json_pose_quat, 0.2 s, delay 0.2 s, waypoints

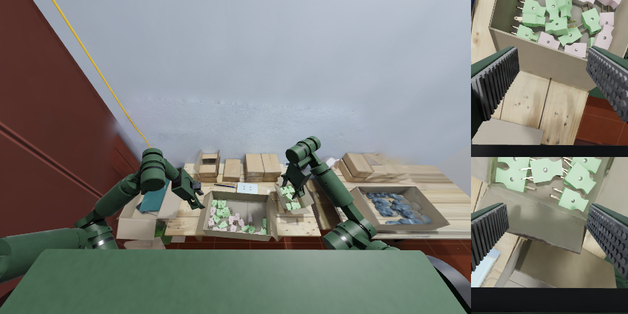R 501 -285 141, -1 -3 -100, -89 -45 2, 71. L 429 158 188, 6 -25 -97, -97 -23 0, 61. Base. Camera 114 -1 850, 66 0 -75, 0 -100 0
{"right": {"position": [0.501, -0.285, 0.141], "rotation": [0.014, 0.851, -0.525, 0.002], "gripper": 0.071}, "left": {"position": [0.429, 0.158, 0.188], "rotation": [0.081, 0.778, -0.615, 0.102], "gripper": 0.061}, "base": [0.000, 0.000, 0.000]}

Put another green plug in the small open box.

{"right": {"position": [0.436, -0.196, 0.133], "rotation": [0.034, 0.739, -0.673, 0.001], "gripper": 0.073}, "left": {"position": [0.428, 0.158, 0.187]}, "base": [0.000, 0.000, 0.001]}
